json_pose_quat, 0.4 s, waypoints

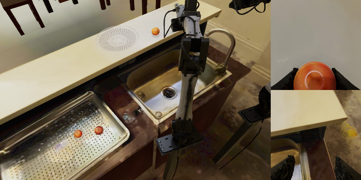R 446 -260 366, 81 3 -59, 4 -100 0, 51. L 551 13 250, 80 -4 -59, -6 -100 -1, 40. Camera -278 487 814, 62 -15 -77, -31 -95 -6
{"right": {"position": [0.446, -0.260, 0.366], "rotation": [0.009, -0.892, -0.016, -0.452], "gripper": 0.051}, "left": {"position": [0.551, 0.013, 0.250], "rotation": [0.008, 0.892, -0.031, 0.450], "gripper": 0.040}}

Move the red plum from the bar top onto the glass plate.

{"left": {"position": [0.547, 0.016, 0.267], "rotation": [0.002, 0.897, -0.034, 0.441], "gripper": 0.038}}
